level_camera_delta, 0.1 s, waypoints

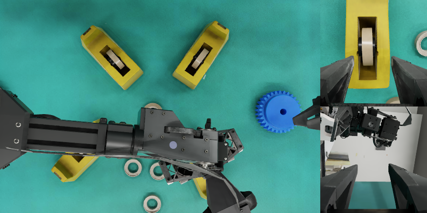R 240 487 -15, -96 -12 -24, 14 -99 -7, 36. L 78 632 -95, 6 97 -23, -91 -4 -41, 42. Camera 722, 0 100 2, 100 0 0

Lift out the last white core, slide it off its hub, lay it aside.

R497503504498501498501 L481463504500510496499
